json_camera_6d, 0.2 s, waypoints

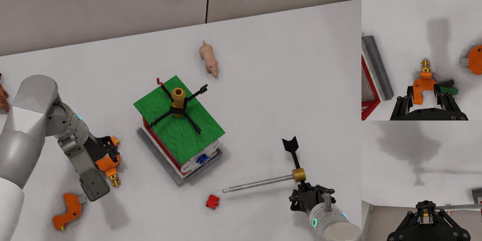R 259 142 1005, -2 -26 97, -98 21 3, 8. L -164 91 1036, 26 45 86, -87 49 1, 37. Camera 1065, 0 -39 -92
{"right": {"position": [0.259, 0.142, 1.005], "rotation": [0.212, 0.944, 0.254, -0.977, 0.211, 0.033], "gripper": 0.008}, "left": {"position": [-0.164, 0.091, 1.036], "rotation": [0.411, 0.752, -0.516, -0.874, 0.486, 0.012], "gripper": 0.037}}

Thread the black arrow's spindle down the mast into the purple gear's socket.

{"right": {"position": [0.227, 0.105, 0.960], "rotation": [0.396, 0.839, 0.373, -0.912, 0.406, 0.055], "gripper": 0.000}, "left": {"position": [-0.164, 0.091, 1.036], "rotation": [0.411, 0.752, -0.515, -0.874, 0.485, 0.011], "gripper": 0.038}}
